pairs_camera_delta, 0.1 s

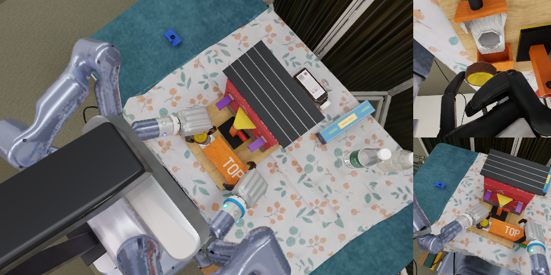R 102 119 1000, -44 -37 82, 76 -63 12, 93, tips -35 39 129, -36 147 138, -33 84 80, -50 84 71, -68 90 65. L -19 -3 1026, 26 71 65, 91 -41 8, 50, tips 47 56 130, 50 126 138, 39 83 80, 54 85 69, 70 91 59. Camera 1108, 0 -16 -99

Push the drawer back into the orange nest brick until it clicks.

R: position x=-1 y=-2 z=+3 rotation rx=-1.6 ry=+2.0 rz=-0.3 grip=+6 thumb thumb_x=+0 thumb_y=+1 thumb_z=+0 index index_x=+0 index_y=-1 index_z=+0 middle middle_x=+0 middle_y=+0 middle_z=+0 ring ring_x=+0 ring_y=+0 ring_z=+0 | L: position x=-2 y=-2 z=+9 rotation rx=+1.3 ry=-2.5 rz=-0.1 grip=-49 thumb thumb_x=+0 thumb_y=+0 thumb_z=+0
